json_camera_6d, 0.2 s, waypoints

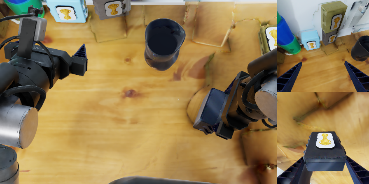R 201 44 834, -13 21 97, -39 89 -25, 90. L -173 -111 761, 21 -59 78, 97 22 -9, 103. Camera 926, 0 -27 -96
{"right": {"position": [0.201, 0.044, 0.834], "rotation": [0.913, 0.407, 0.035, -0.386, 0.888, -0.250], "gripper": 0.090}, "left": {"position": [-0.173, -0.111, 0.761], "rotation": [0.120, -0.774, -0.621, 0.971, 0.221, -0.088], "gripper": 0.103}}

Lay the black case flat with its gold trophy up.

{"right": {"position": [0.201, 0.044, 0.834], "rotation": [0.913, 0.406, 0.036, -0.385, 0.889, -0.249], "gripper": 0.049}, "left": {"position": [-0.173, -0.111, 0.761], "rotation": [0.120, -0.774, -0.621, 0.971, 0.221, -0.088], "gripper": 0.103}}
